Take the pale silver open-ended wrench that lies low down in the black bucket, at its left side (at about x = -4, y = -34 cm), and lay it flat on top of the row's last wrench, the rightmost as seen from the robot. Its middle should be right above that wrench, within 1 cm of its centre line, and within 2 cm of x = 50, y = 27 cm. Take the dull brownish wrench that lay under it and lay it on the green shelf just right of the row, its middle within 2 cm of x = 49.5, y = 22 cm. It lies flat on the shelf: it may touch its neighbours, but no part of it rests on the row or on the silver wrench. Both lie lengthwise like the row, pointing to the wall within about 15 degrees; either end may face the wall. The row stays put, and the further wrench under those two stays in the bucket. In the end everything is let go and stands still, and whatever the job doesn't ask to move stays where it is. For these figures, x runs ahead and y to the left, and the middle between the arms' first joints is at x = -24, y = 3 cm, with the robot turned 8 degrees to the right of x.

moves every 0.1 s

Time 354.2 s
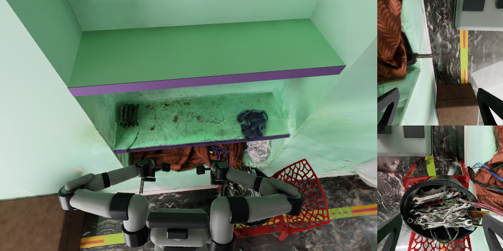C557 R539783346499600497501503600089e594695294 L450783350499600501500501400089e395696298

R505507497500493500500
R513516493499487500500
R525529486499477499489
R535536485499471498489
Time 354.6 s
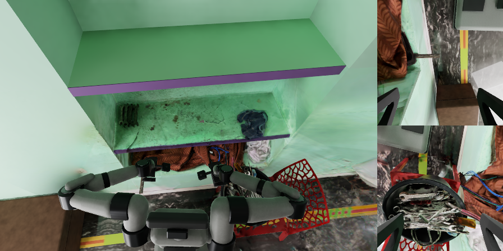C557 R541789345498600500473499596081e595694291 L450783350499600501500501400089e395696298

R537541480498469498485e502493486
R536540481498469499492e500497492
R533537485500468499488
R532535489501468499493
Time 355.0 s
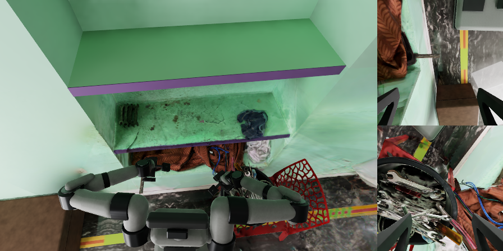C557 R553804340500600500431500573065e595693288 L450783350499600501500501400089e395696298

R532539482499468500488
R531541479498468500492
R529540481499467500487
R528539481499467500492
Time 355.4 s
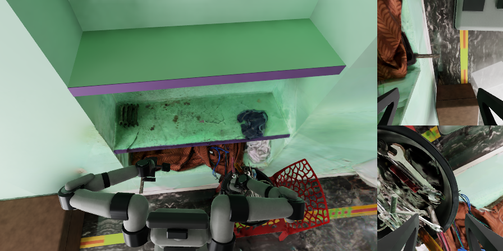C557 R563817335500600502407500538051e595698290 L450783350499600501500501400089e395696298

R527540479498468500488
R527540480498468500493
R526541480498469500488
R525541480498471500492
